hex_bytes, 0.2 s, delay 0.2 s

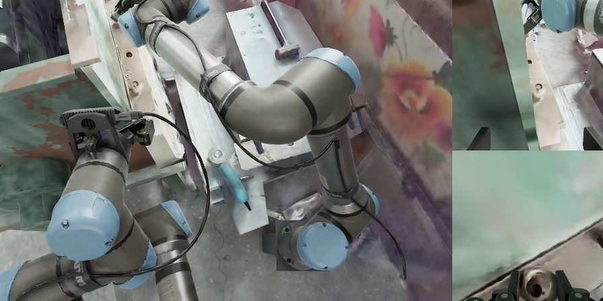R -324 594 660, -69 71 13, 19 0 98, 38. L -225 498 252, -18 57 80, 98 9 16, 88. Camera 911, 2 94 34, 100 -2 0

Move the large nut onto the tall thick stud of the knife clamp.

6F45996669097C36C5FF5800800800800800800000
